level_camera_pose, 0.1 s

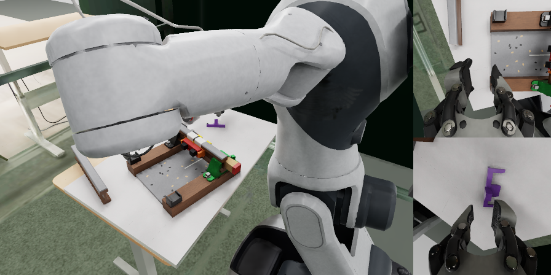R 55 633 1031, -8 94 -34, -6 34 94, 31. L -214 482 591, -33 86 38, 75 0 66, 29. Camera 698, 0 60 80, 100 0 0
R514658508492594466494534594031 L447621398467586538575500566029

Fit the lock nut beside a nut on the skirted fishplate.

R512658509493593464496536593031
